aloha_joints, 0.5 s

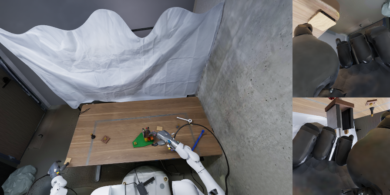R joints -84 -50 6 -125 -17 23 8, 399 -84 225, 14 64 -76, -93 -18 -32, 70, tips -80 -126 220, -79 -210 222, -31 -144 124, -10 -148 121, 4 -149 111. L joints 107 49 -30 -95 -6 18 14, 314 710 42, 48 -9 -87, 19 98 0, 61, tips -59 127 229, -58 200 230, -23 143 133, -4 147 129, 11 154 118. Camera -90 -40 1311, 67 -1 -75, -6 -100 -3
[1.873, 0.859, -0.523, -1.660, -0.110, 0.310, 0.249, 0.65, -0.059, 0.127, 0.229, -0.058, 0.200, 0.230, -0.023, 0.143, 0.133, -0.004, 0.147, 0.129, 0.011, 0.154, 0.118, -1.458, -0.876, 0.110, -2.174, -0.299, 0.394, 0.144, 0.74, -0.080, -0.126, 0.220, -0.079, -0.210, 0.222, -0.031, -0.144, 0.124, -0.010, -0.148, 0.121, 0.004, -0.149, 0.111]

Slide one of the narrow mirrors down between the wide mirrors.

[1.814, 0.850, -0.445, -1.586, -0.094, 0.267, 0.277, 0.63, -0.059, 0.127, 0.229, -0.058, 0.200, 0.230, -0.023, 0.143, 0.133, -0.004, 0.147, 0.129, 0.011, 0.155, 0.117, -1.458, -0.876, 0.110, -2.174, -0.299, 0.394, 0.144, 0.76, -0.079, -0.126, 0.220, -0.079, -0.210, 0.222, -0.031, -0.144, 0.124, -0.010, -0.148, 0.122, 0.004, -0.150, 0.111]
